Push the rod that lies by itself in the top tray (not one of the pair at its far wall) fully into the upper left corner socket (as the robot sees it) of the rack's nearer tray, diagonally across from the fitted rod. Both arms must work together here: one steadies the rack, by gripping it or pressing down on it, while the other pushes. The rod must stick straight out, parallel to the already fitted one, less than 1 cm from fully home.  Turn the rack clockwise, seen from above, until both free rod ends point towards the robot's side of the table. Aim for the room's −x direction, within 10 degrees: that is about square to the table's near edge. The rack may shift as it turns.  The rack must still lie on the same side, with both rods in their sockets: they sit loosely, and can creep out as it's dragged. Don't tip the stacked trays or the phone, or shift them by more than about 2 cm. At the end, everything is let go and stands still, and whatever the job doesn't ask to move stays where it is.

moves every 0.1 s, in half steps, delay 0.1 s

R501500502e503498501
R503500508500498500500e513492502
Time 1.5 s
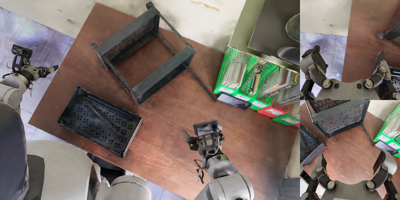C577 R546692270481558580597498525121e518694167 L383719347523558578596501471121e355716226

R508498516501494502500e527484503
R511498526499492503500e541476506
R513498536499490504500e553468511
R514498544498488505500e561458516
R517500551496488506500e570450521
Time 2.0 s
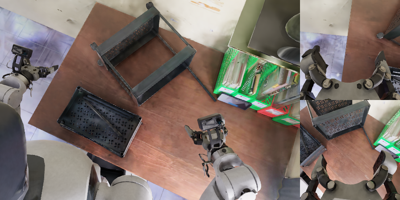C577 R548691277475556579596501530121e525690168 L383719347523558578596501471121e355716226

R517502560496488506500e575442530
R518506566493486505500e576436540
R516512573491486505500e578430550
R514514580491488503500e574424562
R514520584490488502500e569422573
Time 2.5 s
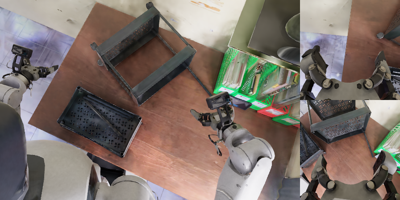C577 R553692293464557574592507539121e543675178 L383719347523558578596501471121e355716226

R511526590489488500500e563420586
R509530595487490498500e555420597
R505534596486490497500e544424608
R502534599490492495500e531428614
R498536601490492491500e518434619
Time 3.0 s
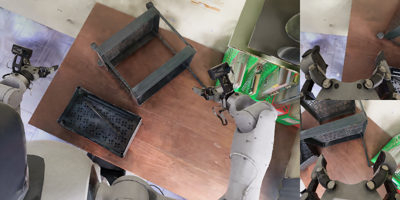C577 R556697316459562567589511545121e556656200 L383719347523558578596501471121e355716226

R491538599490492489500e505442624
R485532599493490488500e492446624
R481522600497490486500e481454622
R474522599498490484500e470464617
R468520595500490483500e464472611
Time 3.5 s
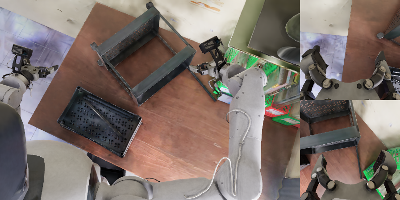C577 R554704344462569562587503550121e554643231 L383719347523558578596501471121e355716226

R461514591501488485500e457480603
R456510584503488486500e453486594
R452508577503488486500e453492581
R452506567504488488500e455496570
R451500558505488492500e457498558
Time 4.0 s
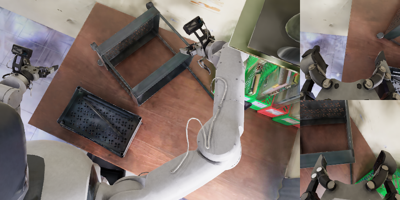C577 R545705363464570561582493557121e546639251 L383719347523558578596501471121e355716226

R461502544504490492500e465498545
R469502533504494492500e473500531
R481502518e485500516
R492502507e492500507
hold
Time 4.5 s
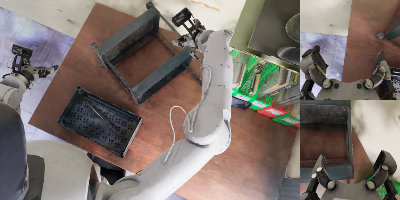C577 R538705372464570562578487561121e539638260 L383719347523558578596501471121e355716226

hold
hold
hold
R496510506500498500466
R494520513500498500466
R491526516498498501477
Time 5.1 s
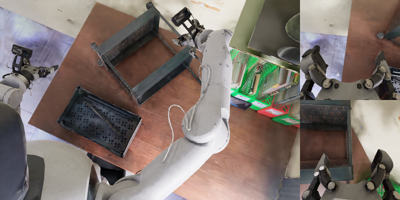C577 R537706373464570562578486561102e538639261 L383719347523558578596501471121e355716226

R491520512498498501494
R493518511500500500464
R493518511500500500465
R491520512500500500477
R491520512500498500495
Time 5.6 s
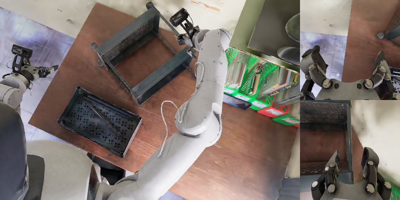C577 R536711376464570561578487562056e534644266 L383719347523558578596501471121e355716226

R494512507
R498512505500500500489
R498512505500500500489
R497516503500500500493
R495514504
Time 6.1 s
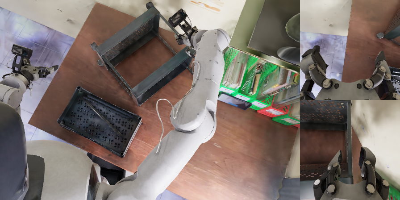C577 R535715377463570561577487562044e532647268 L383719347523558578596501471121e355716226

R497514503
R499508503
R500508500e490498508
R500508500e490498508
R501510497
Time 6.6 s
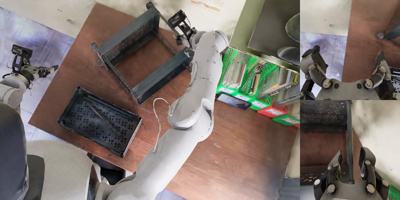C577 R535717378463570561578487562044e530649269 L383719347523558578596501471121e355716226

R500506500
R500508500
R499510498
R497510499
R499510498
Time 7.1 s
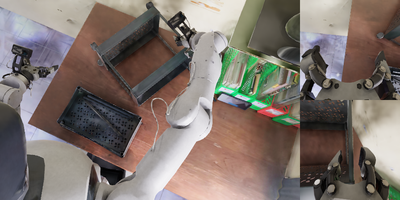C577 R535719378463570561577487562044e529650270 L383719347523558578596501471121e355716226

R500508500
hold
hold
R499500498500498500460
R499500498500498500460
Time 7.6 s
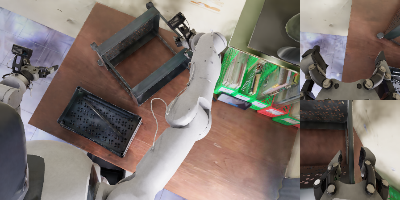C577 R535720378463570561577487562030e529651270 L383719347523558578596501471121e355716226

R500500500500500500470
R500502500500500500488
R500502500500500500488
R500502500498500501488
hold
hold
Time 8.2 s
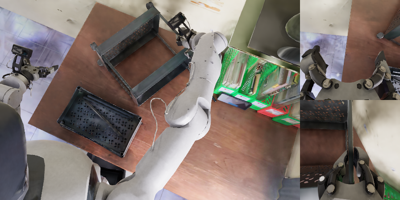C577 R535720378463570561577487562013e529651271 L383719347523558578596501471121e355716226

R499504498
R499508498
R499510498
R499514498
R499512498
R499512496
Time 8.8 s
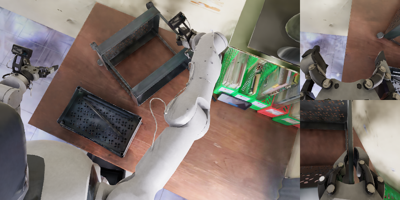C577 R535720379463569562577487562013e528652271 L383719347523558578596501471121e355716226

R499512496
R498512494
R498512494e499494503
R498512494
R500514494
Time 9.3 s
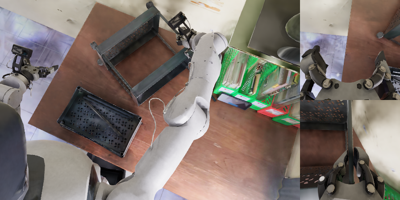C577 R535720379462569562578487561013e528652271 L383719347523558578596501471121e355716226

R498512494
R498512494
R498512494
R498512494 L519504482498514505495
R498512494 L536510464498530511495
R498512494 L543512454497536514490
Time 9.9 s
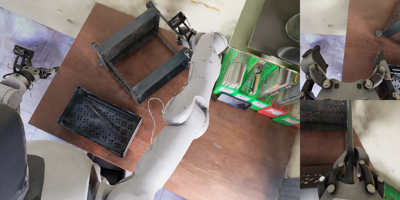C577 R535720379463569562578487562013e527652271 L386720345527559576593503464118e354716226

R498512494 L543514454495536515493
R498512494 L543512454497536514491
R498512494 L541512455497534514494
R498512494 L543512454495534515491
R497512492 L546510456497536514494
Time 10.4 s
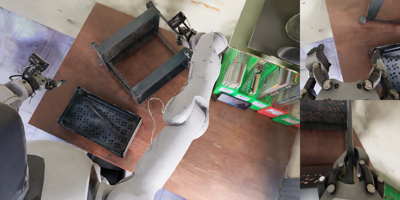C577 R535720379463569562578487562013e527652271 L399724332543567561574513434103e345713226

R497512492 L544508458498536513490
R497512492 L544510456497536514493e461486527
R500512494 L544510456497536514491e458484537
R500512494 L542510457497536514494
R500512494 L544510456497536514491
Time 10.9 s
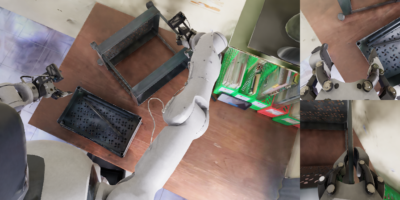C577 R535720379463569562578487562013e527652271 L409726322551574545550517415091e337711232

R499512492 L544512456497536514493
R497512492 L544512456497536514491e466476557
R497512492 L542512457497534514494e461470568
R498512494 L538512458497536516491
R500512494 L542512457497536514494
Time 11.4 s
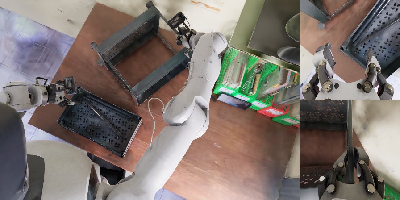C577 R535720379463569562578486562013e527652271 L420729310553581525518518403078e332707245

R500512494 L544510458497536514490e499478568
R500512494 L546510458496536512493e500472575
R500512494 L539510460499536515491
R500512494 L540512458499536515494
R500512494 L546508456496536512491e529478568
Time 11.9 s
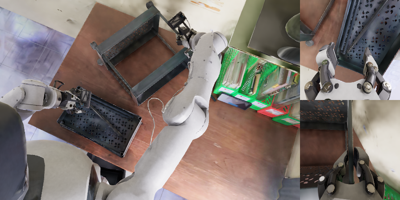C577 R535720379463569562577487562013e527652271 L431732298547588506484515402064e335702260

R500512494 L546510458496536512494e529468574
R500512494 L539512462499536515491
R500512494 L542512457497536514493
R500512494 L527504475498522507500e522464554
R500512494 L523504481501520508494e522464549
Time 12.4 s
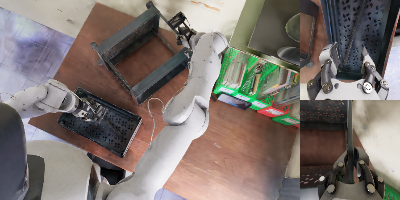C577 R535720379463569562577487562013e527652271 L443735286537592488453508412051e345696276

R500512494 L520508480500522511494
R500512494 L526508473499522509500
R499512492 L516504486499512504500e519470534
R499512492 L513502489499510504495e512460538
R497512492 L507504495500512506495
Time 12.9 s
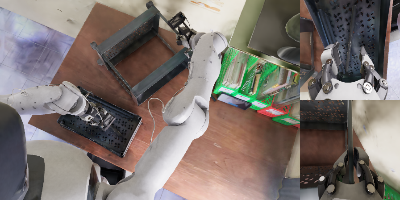C577 R535720379463569562578487562013e527652271 L447736281529594483441504419045e351690284

R498512494 L511504490499512504500
R498512494 L512504487499510504500e518468525
R500512494 L510504488499508504500e516458532
R500512494 L509502495501508504500
R500512494 L508502493501510504500
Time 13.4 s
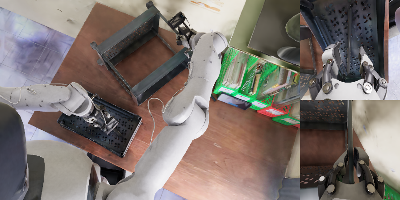C577 R535720379463569562577487562013e527652271 L450737279524595480434501425041e355682291

R499512492 L508502493499508503500e514468520
R499512492 L503502497e507470519
R497512492 L498502505
R498512494
R498512494
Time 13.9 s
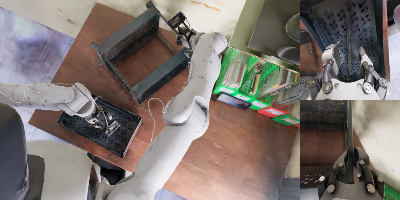C577 R535720379463569562578486562013e527652271 L451737277522595478431499427041e357678294

R500512494
R500512494
R500512494
R499512492
R499512492 L490516514512500510500
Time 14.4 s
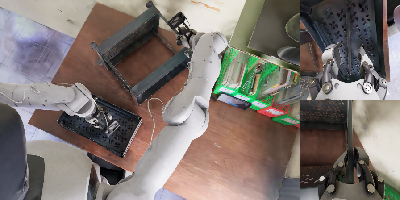C577 R535720379463569562578487562013e527652271 L451737277522595479431499427041e359677294

R497512492 L480532527523500523500
R498512494 L478538527525502527492e544462522
R498512494 L480538527524502525492e546456521
R500512494 L482540526520502520494
R500512494 L488540513513502512500
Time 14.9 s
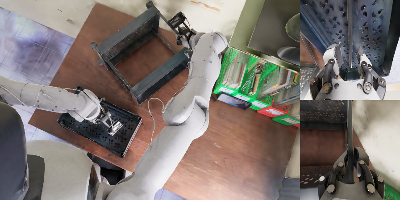C577 R535720379463569562577487562013e527652271 L446746284504600497432500427034e365673297

R500512494 L495542504505500507500e519486506
R500512494 L499544496e517480506
R499512492 L497528503
R499512492 L496518501
R497512492 L502508499e507484506
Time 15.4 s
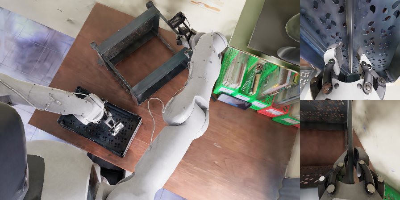C577 R535720379463569562578487562013e527652271 L444755285499600500432500427032e369671298

R498512494 L501504497e507484506
R498512494 L500500500500502500468
R500512494 L499500498500500500468
R500512494 L499500498500500500480
R500512494 L499500498500500500490
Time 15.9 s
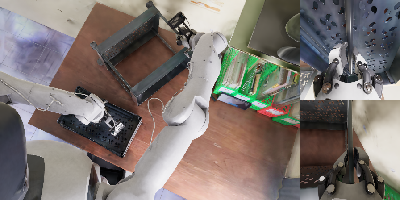C577 R535720379463569562577487562013e527652271 L445756285499600500432500427010e370669298

R499512492 L499500498500502500490
R499512492 L499500498500502500490
R497512492
R498512494
R500512494 L499474498
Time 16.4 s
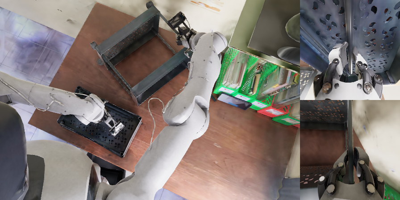C577 R535720379463569562578487562013e527652271 L445756285499600500432500427010e370668298

R500512494 L499450498
R500512494 L503416503
R500512494 L503394503e499410522
R500512494 L507430506e504428516
R500512494 L502474512
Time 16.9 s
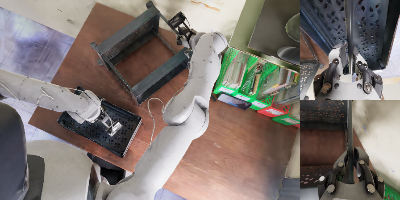C577 R535720379463569562577487562013e527652271 L445740284499600499431499427010e369659301

R500512494 L498500501
R500512494
R500512494
R500512494
R500512494
R500512494
R500512494 L527492492502502495490
R500512494 L554482485503502490490
R500512494 L570476481504504488490e551470499
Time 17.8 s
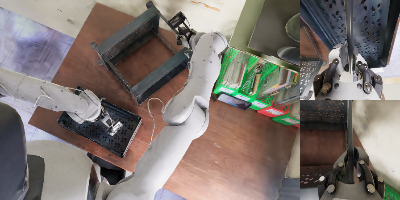C577 R535720379463569562577487562013e527652271 L449737283502600501431502428010e373654301

R500512494 L571476485506504487490e552464498
R500512494 L566478489507506489490
R500512494 L565478487505506490490
R500512494 L569476485504504488490
R500512494 L570476483504504488490e545480490
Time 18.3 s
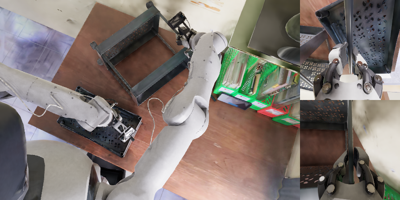C577 R535720379463569562577487562013e527652271 L465732280511599505429512431010e383651300

R500512494 L569476484504504488490e546480487
R500512494 L565476487507506489490
R500512494 L567478486506504487490
R500512494 L570476481504504488490
R500512494 L564476483504504488490
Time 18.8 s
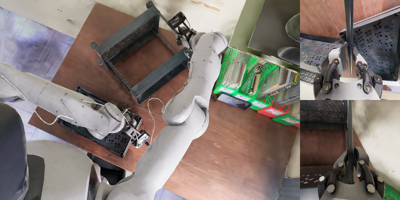C577 R535720379463569562577487562013e527652271 L481726275522597508428522434010e394648297

R499512492 L563478486504504488490
R499512492 L557480488503504490490
R497512492 L555480488503504490490
R498512494 L552480490503504490490
R500512494 L547482489504504492490
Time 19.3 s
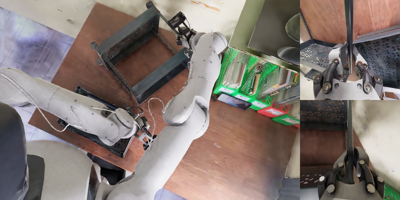C577 R535720379463569562578487562013e527652271 L497721272532594510428531438010e403648292

R500512494 L547484496503504490490e520518486
R500512494 L544486499503504490490e517522488
R500512494 L535490498501502491490
R500512494 L531490497502502493490
R500512494 L525492499
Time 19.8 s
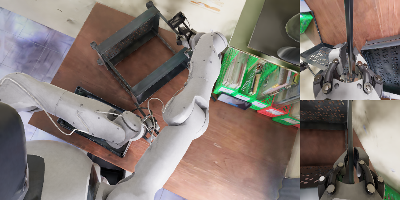C577 R535720379463569562577487562013e527652271 L506718271538592512428538441010e407650290

R500512494 L519494499501500496490
R500512494 L516494498
R500512494 L516494498501502496490
R500512494 L516494498e504514494
R500512494 L515494501501502497490e504516494
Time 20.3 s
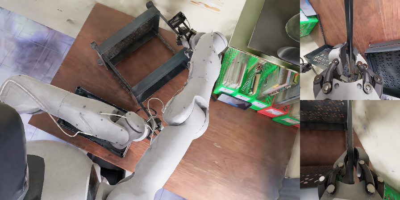C577 R535720379463569562577487562013e527652271 L510717271541590513429541443010e409650288

R500512494 L512496498
R500512494 L506498498
R500512494
R500512494
R500512494
R500512494
R500512494
R500512494
R500512494
R500512494 L498500505
R500512494 L493500511
R500512494 L495500508
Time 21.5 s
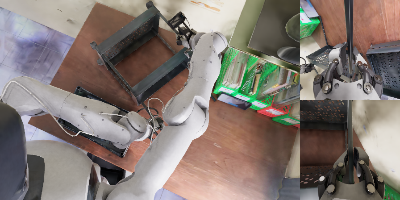C577 R535720379463569562577487562013e527652271 L512716271542590513429542443010e410652287

R500512494 L493500511
R500512494 L491500512
R500512494 L493500511
R500512494 L493500509
R500512494 L491500510e488512507
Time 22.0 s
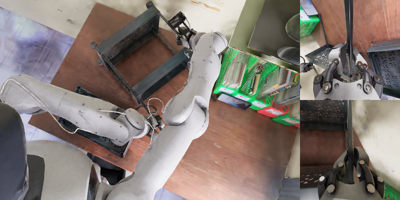C577 R535720379463569562577487562013e527652271 L511716273542590513429541443010e408652289

R500512494 L493500511e489512506
R500512494 L496500506
R500512494 L494500507
R500512494 L493500509
R500512494 L493500509
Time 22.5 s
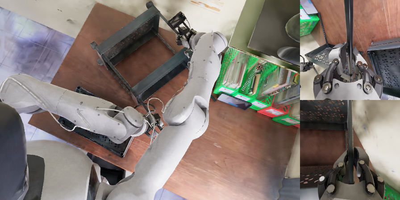C577 R535720379463569562577487562013e527652271 L509716275542590513429542443010e406653290

R500512494 L495500508
R500512494 L495500508
R500512494 L493500509
R500512494 L493500509
R500512494 L493500509
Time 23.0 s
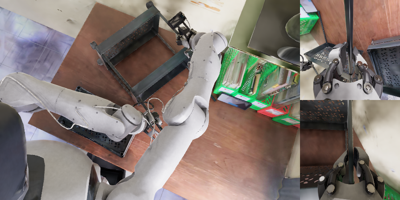C577 R535720379463569562577487562013e527652271 L508716277542590513429541443010e405654291

R500512494 L493500509
R500512494 L493500509
R500512494 L493500511e489510504
R500512494 L492500514e489512504
R499512492 L492500514
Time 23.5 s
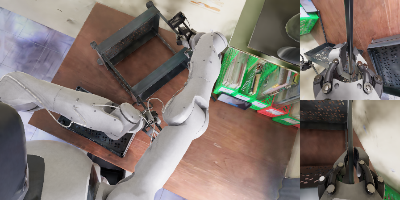C577 R535720379463569562577487562013e527652271 L507716277543590512429542444010e403654291

R499512492 L491502516
R499512492 L500500500500500500490
R499512492 L500500500
R501512491
R501512491
R499512492
R499512492 L497500503
R501512491 L497500503
R502512493 L497500503
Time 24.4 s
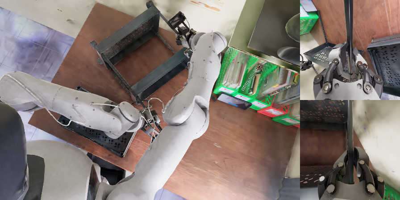C577 R535720379463569562578487562013e527652271 L506716278543590512429541444010e403655292

R500512494 L495498504
R502512493 L495496504
R502512493 L495496504
R502512493 L495496504
R502512493 L497496503
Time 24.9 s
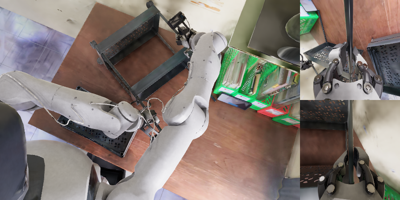C577 R535720379462569562577487562013e527652272 L506715278543590511429541444010e402655292

R502512493 L500504506506496504490
R502512493 L503512509509494507490
R502512493 L505516507512494510490
R502512493 L503518509512494510490
R502512493 L503518509512494510491
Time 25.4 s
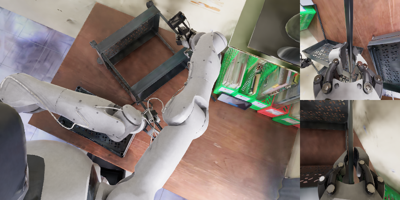C577 R535720379462569562577487562013e527652272 L506718279538591518429541443010e406654290

R502512493 L503518509512494509491
R502512493 L502512506508496505491
R502512493 L496506508505498502491
R502512493 L492506514
R502512493 L488506515503500503491
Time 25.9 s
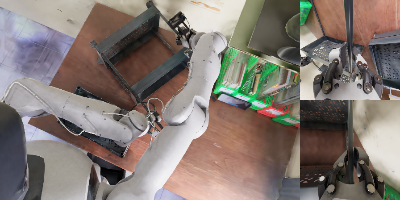C577 R535720379462569562577487562013e527652272 L506721281533591526429541444010e410654287

R502512493 L488506515504500505491e499486503
R502512493 L491506512506500504491
R502512493 L493504511505500502491
R502512493 L497504503
R502512493 L497502503
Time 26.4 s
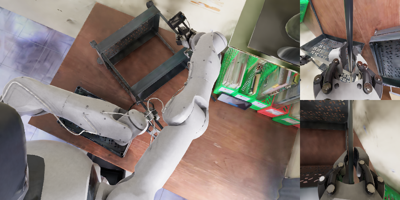C577 R535720379462569562577487562013e527652272 L505722283530591528428541445010e409653287

R502512493
R502512493
R502512493
R502512493
R502512493
R502512493
R502512493
R502512493 L499500503500498500540
R502512493 L501500502500498500540
R502512493 L502500499500500500532
R502512493 L501500497500500500513
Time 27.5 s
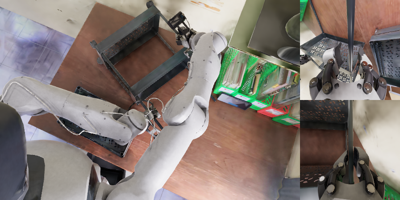C577 R535720379462569562577487562013e527652272 L504722284530591529428541444047e409652288

R502512493
R502512493 L502500495
R502512493 L502500495
R502512493 L502500495
R502512493 L502500495
R502512493 L502500495
R502510493 L497490492
R502510493 L494478489
R502508493 L494470489
